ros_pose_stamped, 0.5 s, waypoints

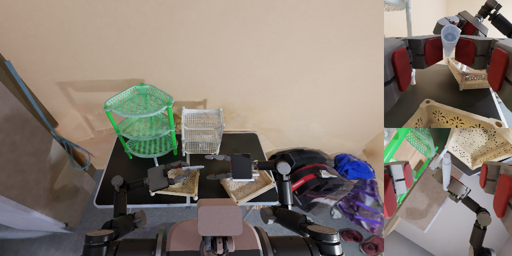R 473 -38 214, 17 93 -33, -83 -4 -55, 106. L 468 74 214, 25 -96 14, -97 -25 0, 9. Camera -77 74 1200, 67 -1 -75, -2 -100 0
right_pose: {position: {x: 0.4728, y: -0.0377, z: 0.2139}, orientation: {x: -0.688, y: 0.437, z: 0.217, w: 0.537}}
right_gripper: {position: 0.1060}
left_pose: {position: {x: 0.4676, y: 0.0737, z: 0.2141}, orientation: {x: 0.518, y: -0.401, z: 0.598, w: 0.462}}
left_gripper: {position: 0.0091}

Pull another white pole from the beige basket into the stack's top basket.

right_pose: {position: {x: 0.4731, y: -0.0214, z: 0.2120}, orientation: {x: -0.691, y: 0.456, z: 0.194, w: 0.526}}
right_gripper: {position: 0.0712}
left_pose: {position: {x: 0.4678, y: 0.0738, z: 0.2145}, orientation: {x: 0.518, y: -0.401, z: 0.598, w: 0.461}}
left_gripper: {position: 0.0081}
